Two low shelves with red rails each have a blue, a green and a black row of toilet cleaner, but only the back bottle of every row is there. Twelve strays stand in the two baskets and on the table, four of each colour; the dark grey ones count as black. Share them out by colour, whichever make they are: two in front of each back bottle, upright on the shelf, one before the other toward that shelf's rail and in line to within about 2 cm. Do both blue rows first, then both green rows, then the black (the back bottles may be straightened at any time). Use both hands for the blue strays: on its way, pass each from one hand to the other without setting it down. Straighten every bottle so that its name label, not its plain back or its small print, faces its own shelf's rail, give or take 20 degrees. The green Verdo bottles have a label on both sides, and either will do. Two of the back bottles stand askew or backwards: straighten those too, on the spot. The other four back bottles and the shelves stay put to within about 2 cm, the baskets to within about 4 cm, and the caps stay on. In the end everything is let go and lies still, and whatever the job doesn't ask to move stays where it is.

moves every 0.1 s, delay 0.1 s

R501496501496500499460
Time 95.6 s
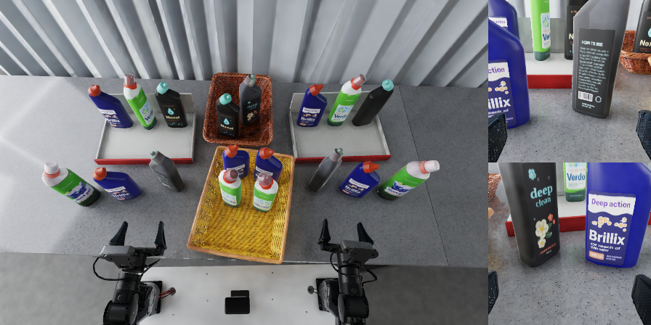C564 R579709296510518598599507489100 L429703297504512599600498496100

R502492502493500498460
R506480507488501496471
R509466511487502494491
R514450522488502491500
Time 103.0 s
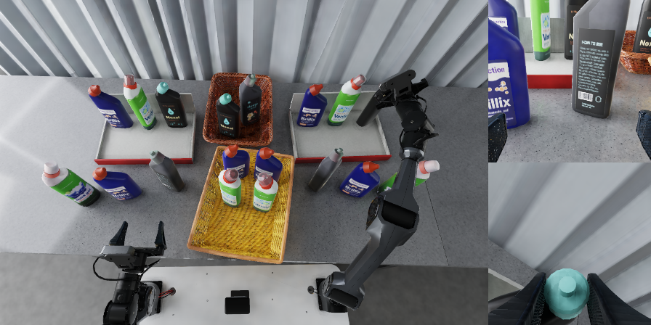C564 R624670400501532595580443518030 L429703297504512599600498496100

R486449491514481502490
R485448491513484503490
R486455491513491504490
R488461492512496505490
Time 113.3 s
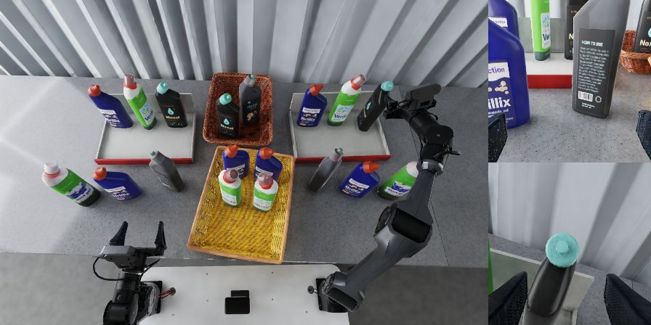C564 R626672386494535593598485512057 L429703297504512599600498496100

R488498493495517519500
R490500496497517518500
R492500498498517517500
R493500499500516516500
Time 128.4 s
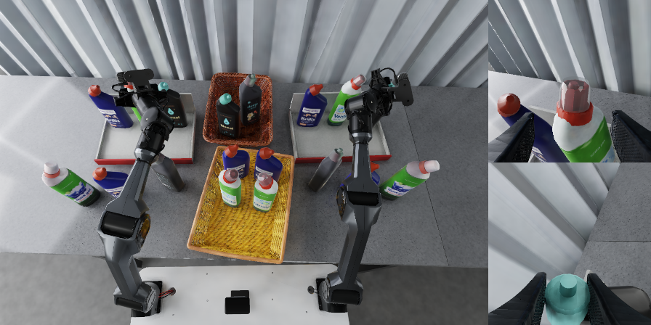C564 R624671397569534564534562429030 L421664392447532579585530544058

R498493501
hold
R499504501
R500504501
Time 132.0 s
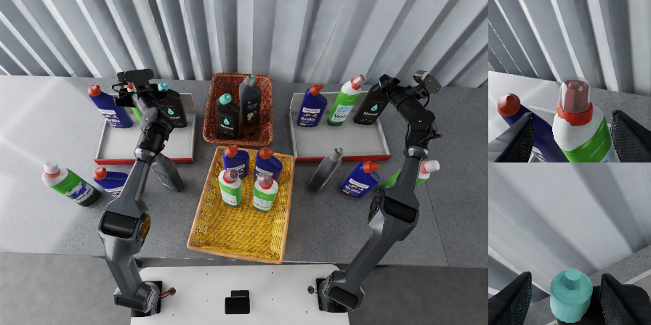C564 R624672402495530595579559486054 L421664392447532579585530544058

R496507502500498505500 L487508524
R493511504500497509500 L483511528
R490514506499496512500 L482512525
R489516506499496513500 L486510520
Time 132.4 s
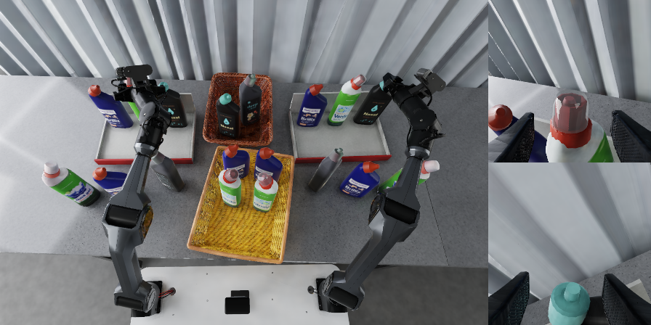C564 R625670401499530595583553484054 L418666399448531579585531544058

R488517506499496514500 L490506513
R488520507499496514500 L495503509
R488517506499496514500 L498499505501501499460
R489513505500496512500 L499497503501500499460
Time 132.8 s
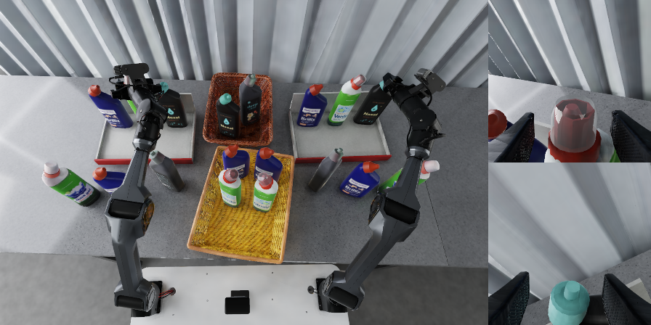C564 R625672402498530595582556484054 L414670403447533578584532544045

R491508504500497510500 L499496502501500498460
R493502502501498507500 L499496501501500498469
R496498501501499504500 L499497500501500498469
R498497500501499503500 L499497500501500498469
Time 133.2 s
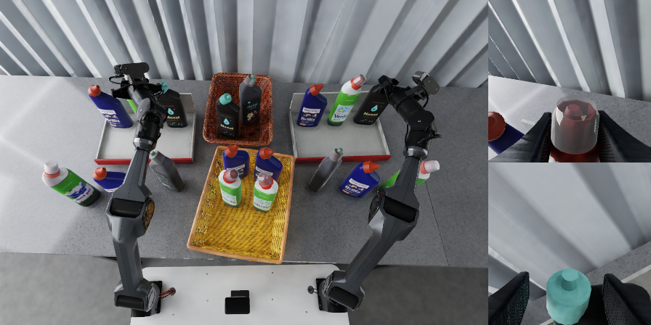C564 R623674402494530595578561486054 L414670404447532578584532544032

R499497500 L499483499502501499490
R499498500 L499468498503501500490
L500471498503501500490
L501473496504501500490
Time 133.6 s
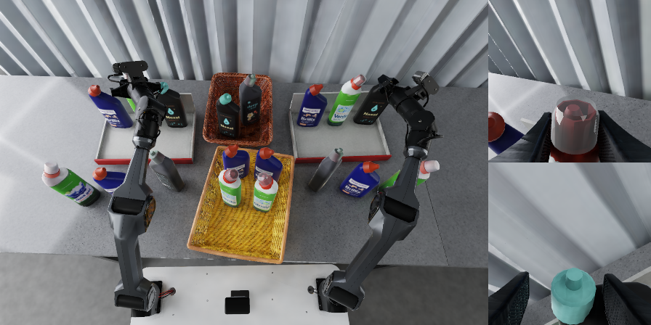C564 R622674403493530595577563486054 L413670404447535577584532543032

L501473495505501501490
L501473496506501501490
L501473496506502502490
L501473496506502502490
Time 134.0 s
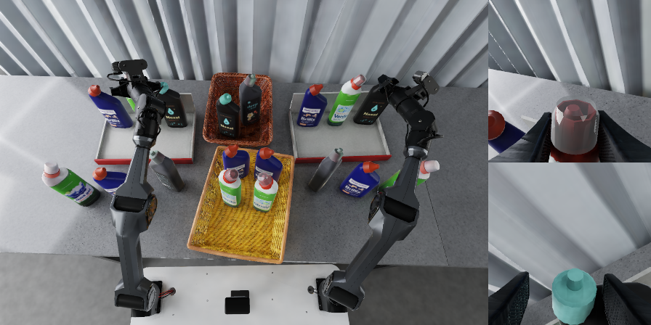C564 R622674403493530595577563486054 L413670404447537576584532543032

L502474497506502502490
L502476497506502501490
L502478497506502501490
L502482498505501501490
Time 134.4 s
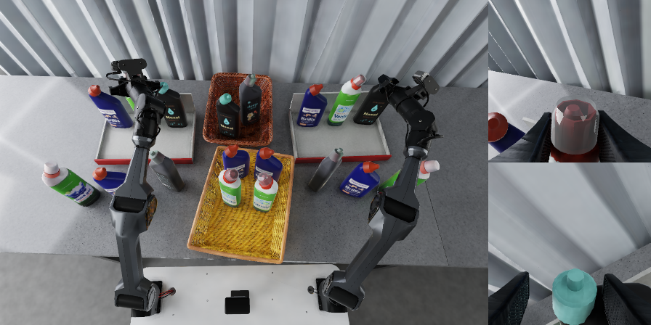C564 R622674403493530595577563486054 L414667404448535578585531543032

L501490500503501501490
hold
L501503502
L501504502
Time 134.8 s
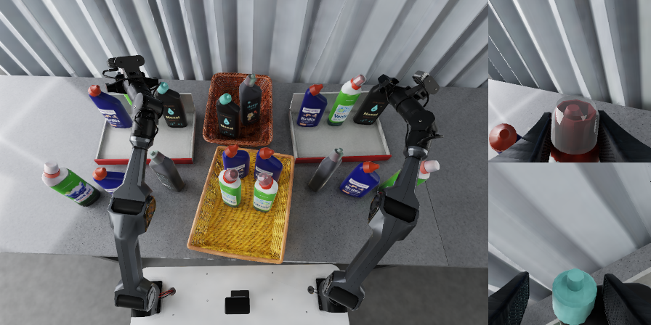C564 R622674403493530595577563486054 L414663403448532579585530544032

R502498491 L503505502498506500490
R503497481 L504507502497511501490
R503495471499500500513 L506506502497519501490
R502492465499500500513 L507504501499524499490
R491490462499496497507 L506498500502524498490
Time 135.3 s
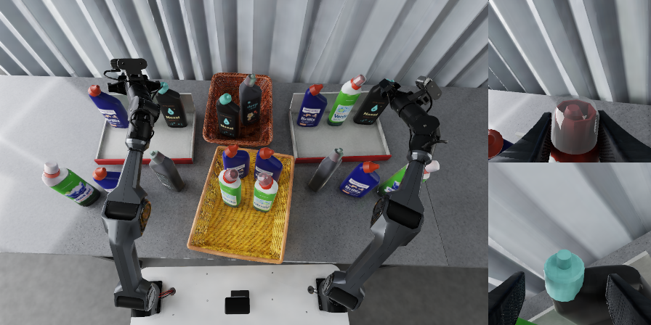C564 R623675397492532595576564485063 L416666404459534585590532530032

R479491461498491495500 L505493500504523497490
R457495461496484491500 L504490501505519497490
R441500462495479488500 L505488501506517496490
R432503463495475486500 L506488501507514495490
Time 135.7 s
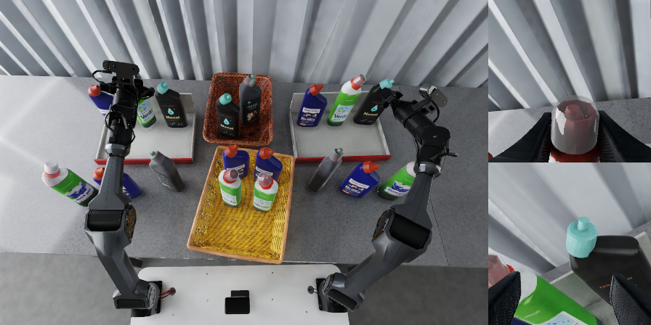C564 R616670382485535593582557492067 L415666403481535592594533507032

R428506466495474485500 L505487501507513494490
R428508468495473485500 L504487502507512493490
R430510468496473485500 L502487501506511493490
R432511468497473485500 L503487501506511491490
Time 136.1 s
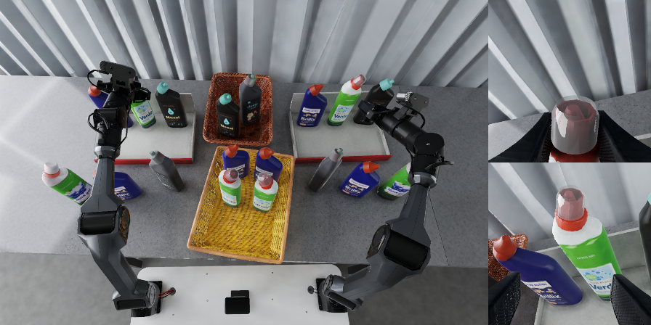C564 R597667373470540587589544511067 L416667403492535593594533495032

R434512468497473486500 L504488500505512491490
R435513469498473487500 L506488500504514490490
R436514469498473488500 L508487500504516490490
R438516470499473488500 L511485501505521489490
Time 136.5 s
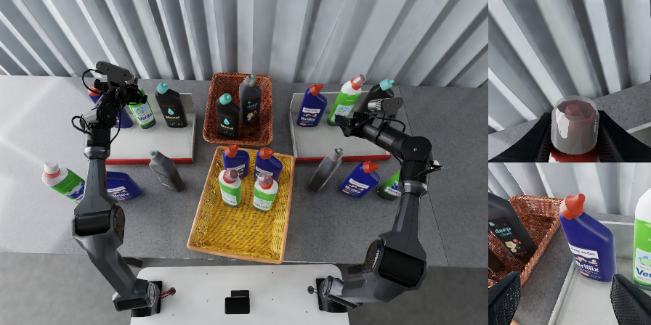C564 R574666361453546575588525540067 L416667402508536593592533480032

R439517470500472489500 L514485502505525488490
R441520470500472489500 L517483502506527488490
R441522470500472490500 L520482500506528487490
R442528469500471492500 L521481497505525487490
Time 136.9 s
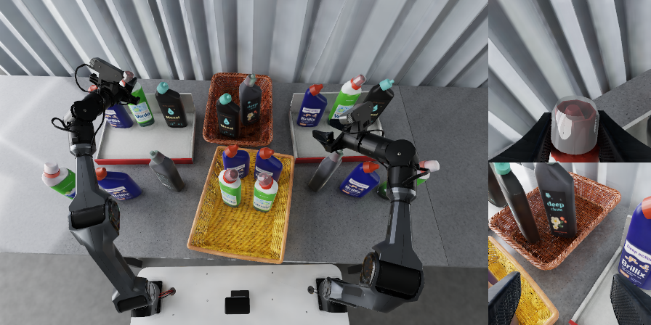C564 R558666353442550564578511561067 L416666403526535590586534462032

R443533469500470494500 L522480495505522486490
R446539469500470496500 L521484494504515485490
R447542470500471499500 L519488494504510484490
R454540475499476502500 L519489495504508484490
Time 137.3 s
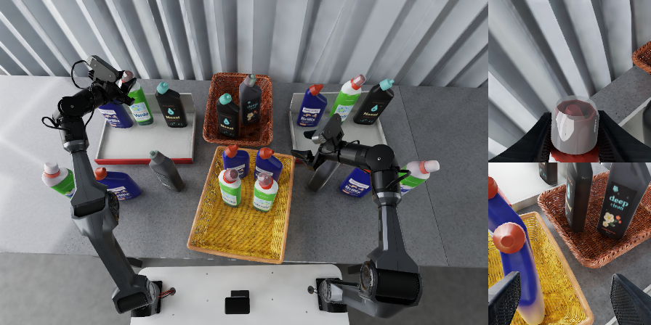C564 R542672343430553548557499582067 L416667403538536585580534450032

R459538480497480504500 L518487496505507484490
R471530489497487504500 L516481496506506484490
R479525497497493503500 L516481496506506484490
R486521500496496503500 L516490497503506484490
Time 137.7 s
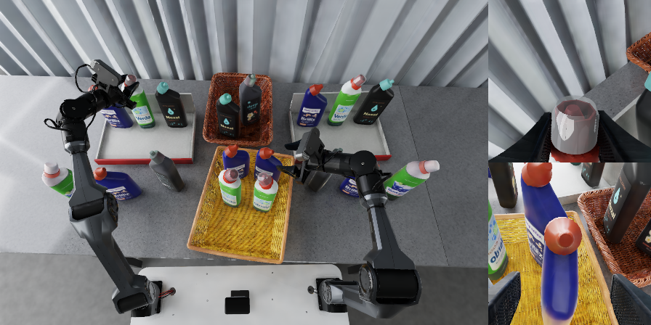C564 R531680338423552538540493591067 L417670403539536584579534448032

R490519500494497504500 L516500498500507485490
R491517498493497504500 L515509499497507486526
R492516498492497504500 L515517499495508487526
R492516498492497504500 L508509500498504491522
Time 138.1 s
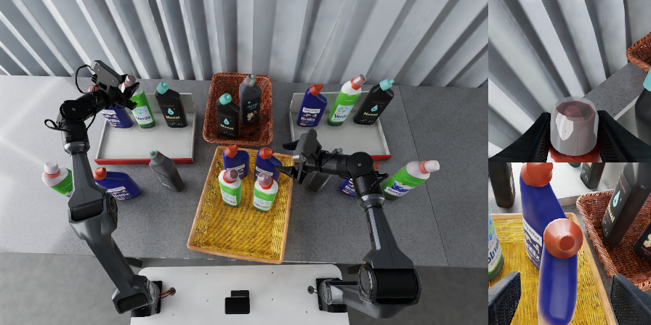C564 R531680338423551539540491591067 L417670402539536585578535449052

R492516497492497504500 L501503502500501496505
R493514497493497503500 L503504502499501494500
R495510497495498502500 L509507501498504490500
R497505497497498501500 L514511501496506487500
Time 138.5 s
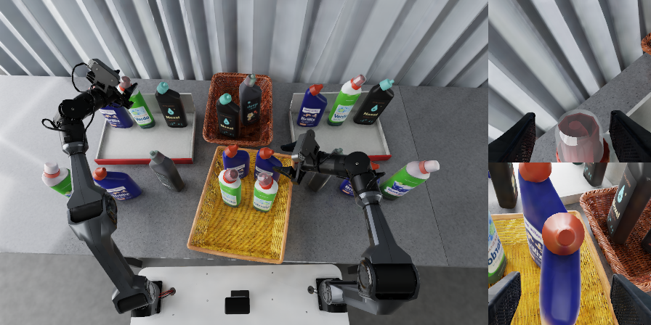C564 R529684339422551536540497591067 L413668403532537587577544453057

R498501497 L516512501496506485500
R499500497 L517513501496507485500
L517515501496507485500
L516513501496506486500
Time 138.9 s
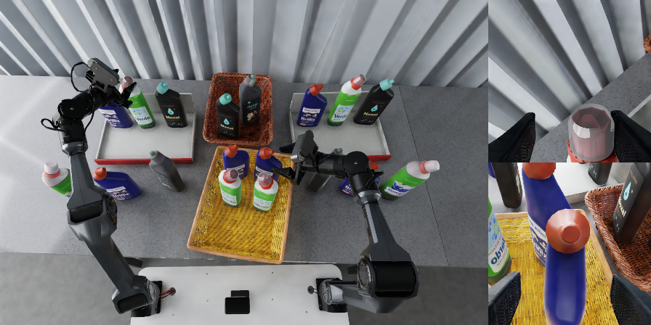C564 R529684338421551534539499592067 L413667402533536587577543453057

L514510501497506487500
L512505501498504489500
L510498500500503491500
L508493499501502494500
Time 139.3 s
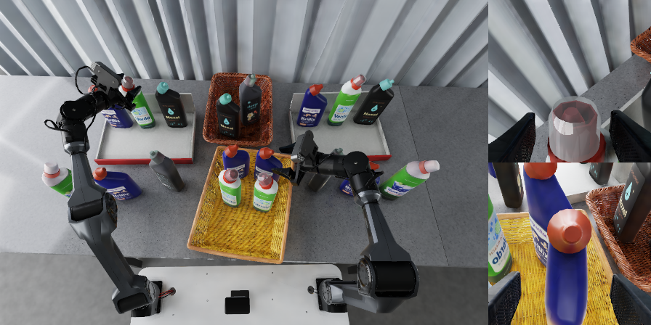C564 R529684338421551534539499592067 L415672403538537585578536449057

L506492499501502496500
L504495499
L502496500
L501496500
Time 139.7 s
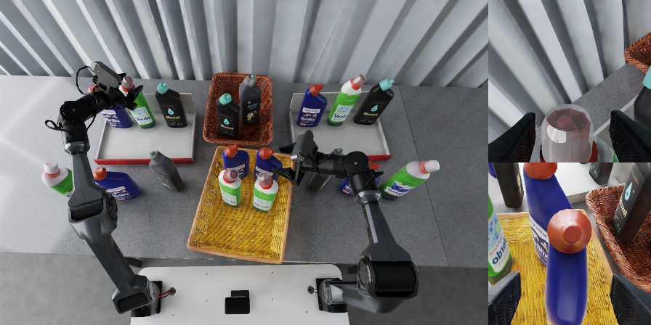C564 R529684338421551534539499592067 L417671403541536584579533448057

L500497500
hold
hold
hold
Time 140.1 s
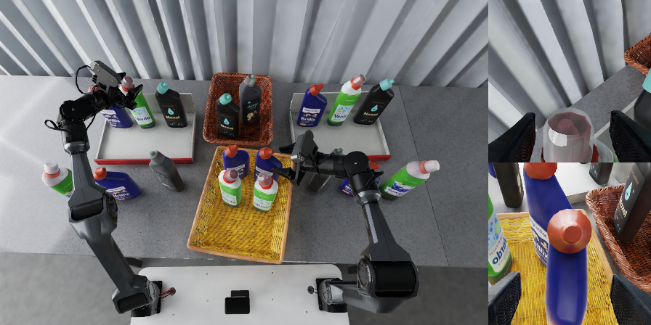C564 R529684338421551534539499592067 L417670403541535584579533448057

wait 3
R494509502499499500500
R489519504
R485527506
R483532508499499500500
R486528509
R489523508
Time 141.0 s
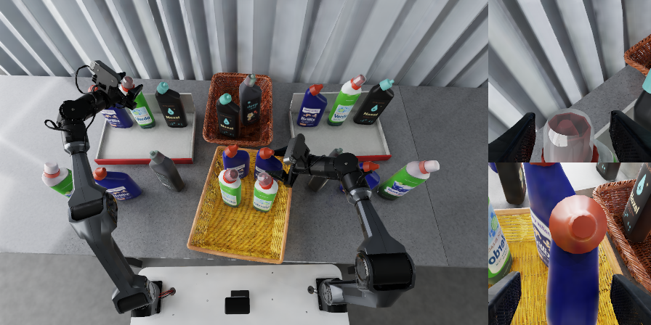C564 R524692339420551531537501593067 L417670403541535584579533448057

R493515505501501500500
R495510504
R497506502501501500460
R498504501500500500460
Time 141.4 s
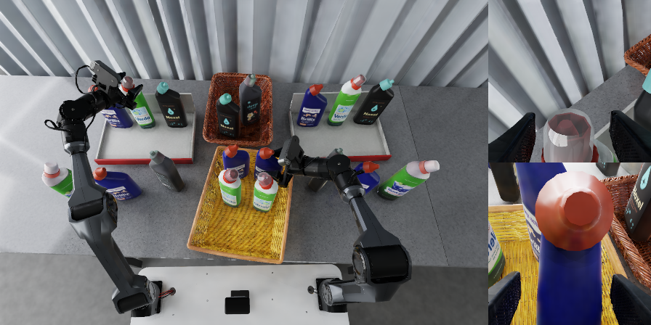C564 R522696341420551532537500593060 L417670403541535584579533448057

R499504500500500500460
R499503499500500500460
R499503499500500499460
R499504499500500499460
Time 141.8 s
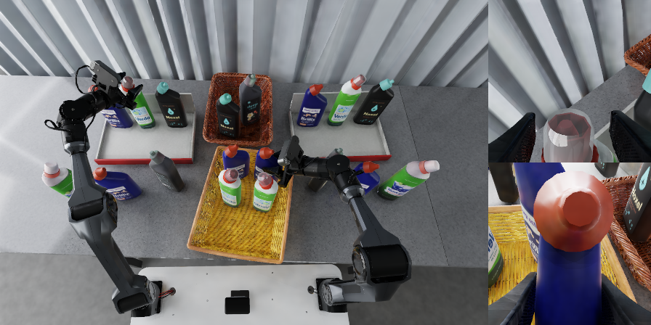C564 R522696341420550533538500593041 L417670403541535584579533448057

R497478500501501503490
R496453501503502506490
R498448501503502504490
R498445499504500502490
R499445496504499501490
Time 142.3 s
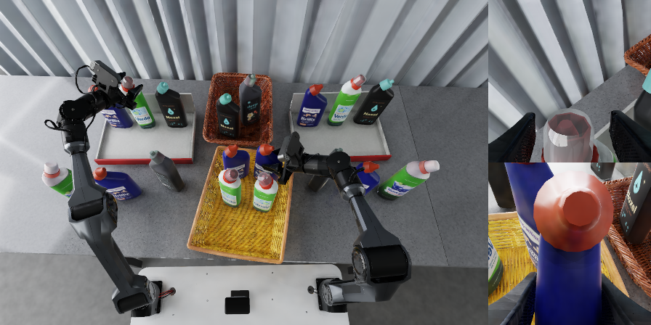C564 R522691342421551533540503592041 L417670403541535584579533448057

R500447493503498500490
R500457493504499500490
R499465495505500501490
R499471497506500502490
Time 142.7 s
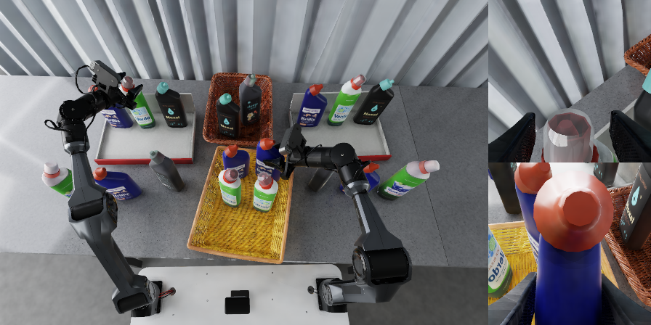C564 R522685341421554530538504592041 L417670403541535584579533448057

R498472499506501503490
R498471500507501503490
R499471500507501503490
R499475500506501503490
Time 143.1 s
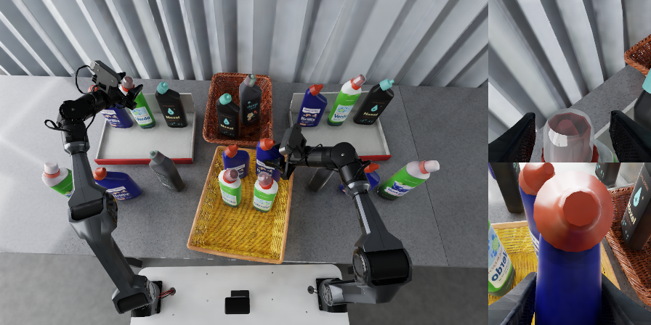C564 R522683341421554530537503593041 L417670403541535584579533448057

R499483500504501502490
R499492500
R500497501
hold
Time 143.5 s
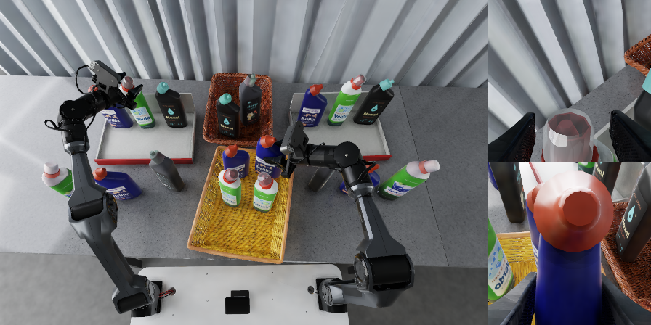C564 R521678340420551532537500593041 L417670403541535584579533448057

hold
R503495509501504497490 L495498491500500500508
R507490515503507494490 L491496481499501500508
R510481530506515492490 L487494471
R514478542508521490490 L486489465500502500500
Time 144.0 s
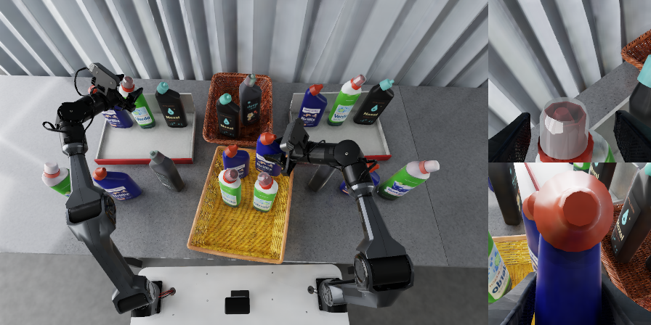C564 R522674343423553536541497591041 L415671399541537583579531447064

R508475552510525494490 L499487465500504500500
R502475557511526497490 L512488467499506499500
R492482550510521501490 L540490467497511499500
R485486542509516502490 L558491466495515499500
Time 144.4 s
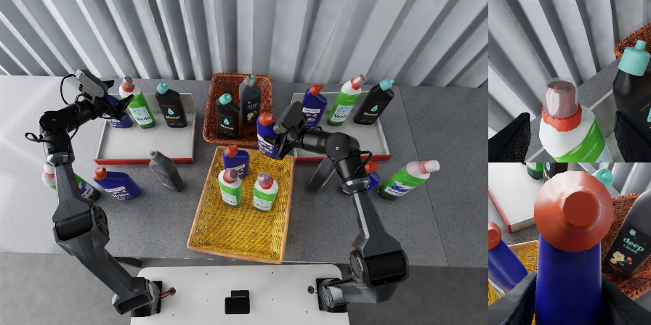C564 R520668356436554554560491580041 L414665388544537582577532445064

R484491532507511502490 L573492467494517499500
R486492527507509501490 L579493468494518499500
R490493522507507500490 L579495469494517500500
R495493520508506499490 L578497470494517500500
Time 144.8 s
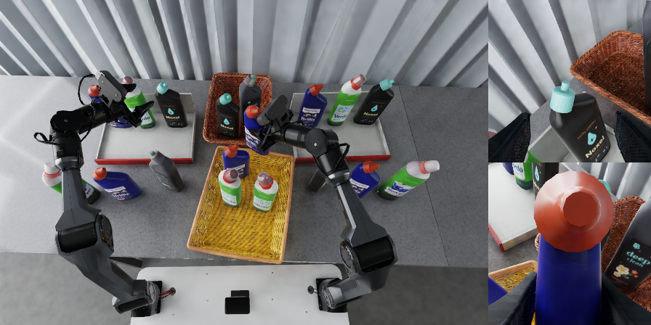C564 R511671359436554554562496578041 L438659378557539572566530431064

R502490518510506498490 L577497471494516500500
R507486517511506498490 L576497472495516499500
R510483517512507498490 L576495473496515499500
R512482517512507498490 L576491473498515499500
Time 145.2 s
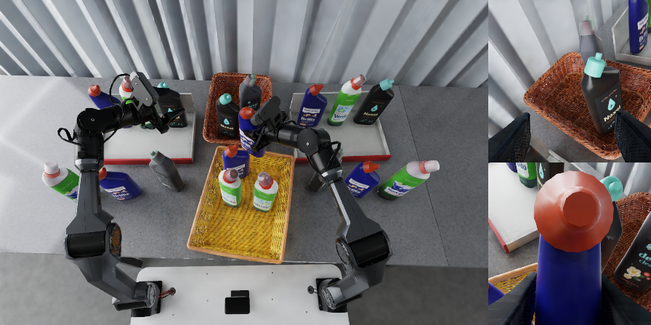C564 R509673360435555553562498578041 L463655368569541560553528420064

R511482517512506498490 L574489474499514498500
R511482517512506498490 L572488475500513498500
R510483515511506498490 L564491480500510498500
R508485512508505499490 L556494485500508498500
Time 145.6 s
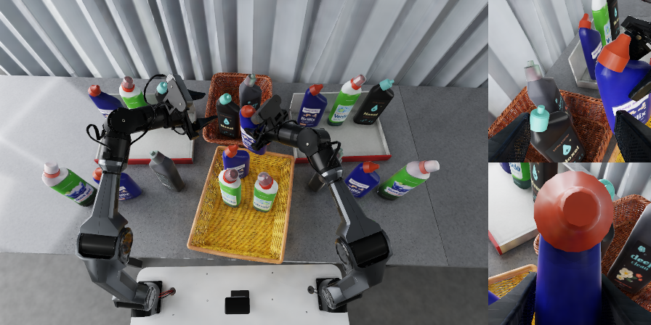C564 R510672362437554556564494577041 L484650360577539550542528414064

R505488508506503500490 L540501497500504498500
R503491504504502501490 L528506506
R502495502 L515509511
R501497501 L508510512
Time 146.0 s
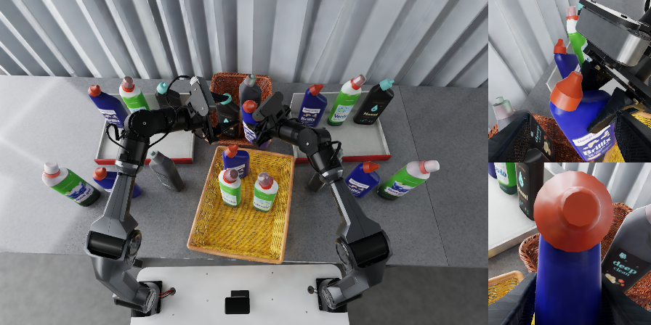C564 R511669364440551561566489574041 L497647355582537545536529411064

L504509511
L503508510
L502508510
L502508509
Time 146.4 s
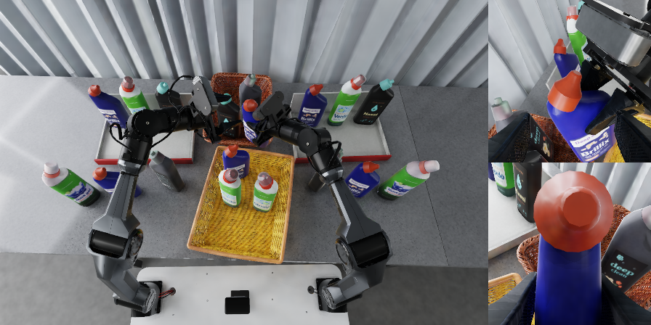C564 R512669364440551562566489574041 L498647356581537545536528411064

L502507508
L502505505
L501502502
hold
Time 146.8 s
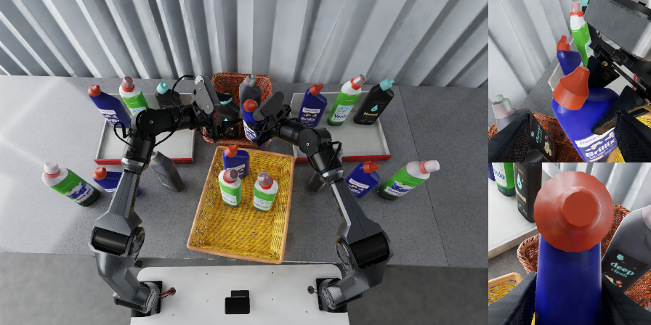C564 R512669364440551561566489574041 L498649358581537546537528412064

hold
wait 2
L507500505
L515502511501499500500
L522506514
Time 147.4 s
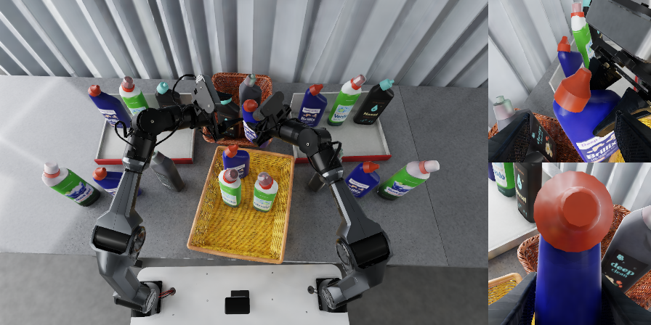C564 R512669364440551561566489574041 L500649359581537546538529412064

L526510515
L522510513
L517508511
L510504507500500499500
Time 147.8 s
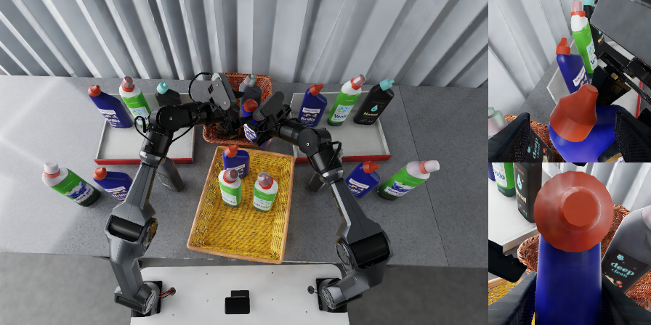C564 R512669364440551561566489574041 L508653363580538546537528411064

L506501504
L502498502501500500460
L501495500502500499460
L499494499502500499460
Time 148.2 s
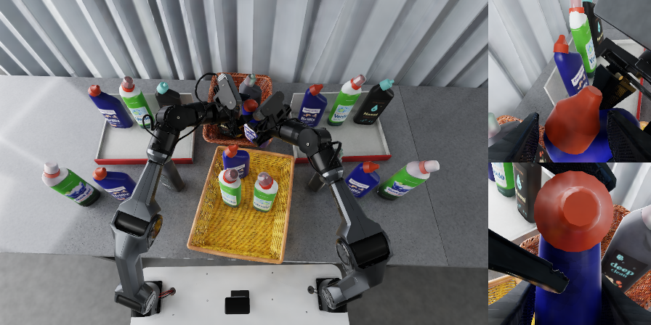C564 R512669365440551562566488574041 L511655364581538545537526411044

L497495501502499500460
R499501498 L497496501503499501460
R499501498 L497496501503499501460
L497496501503500501460
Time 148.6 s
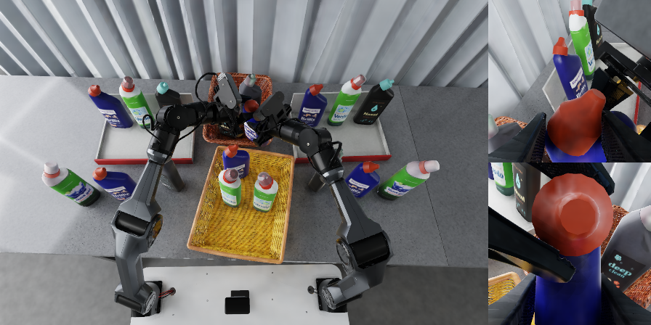C564 R512669365440551562566487574041 L511655364581538545538525411041

L498496501
L498497501
L498497500
L498497501
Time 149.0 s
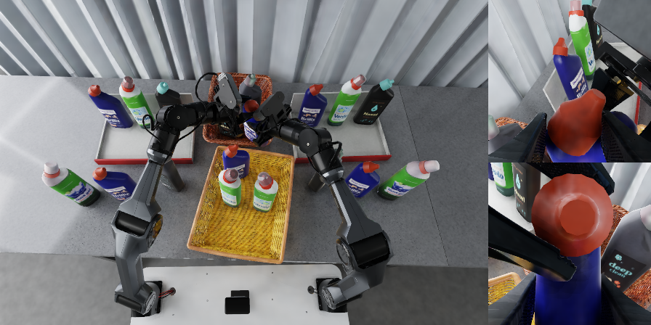C564 R512669365440551562566488574041 L511655364581538545537526411040

R506515490494498496524 L498494500502499499490
R512529481488496492524 L498490499
R521521472488495492520 L499491499
R528521468488495492500 L499485497501499496490
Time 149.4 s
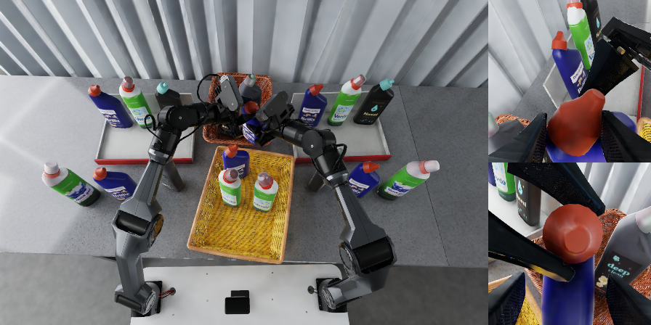C564 R514664361439550562567489574061 L511658365579541545535529411040

R522525463483493494500 L500475493501499492490
R513526458478491497500 L501468491502499491490
R496533455473487501500 L493465496499494488490
R485538456470484503500 L486460500497488486490
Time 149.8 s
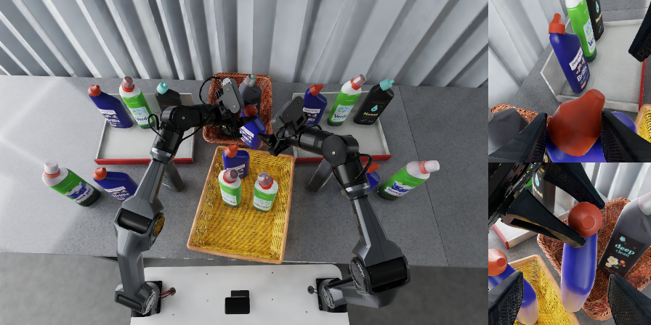C564 R520660347435554553563499578063 L510662366578544545535528411040

R470546463471480506500 L477462506494482483490
R459552468473477508500 L471466511491478482490
R452546484483480512500 L467471513490477482490
R447540496491482515500 L465474513489476482490
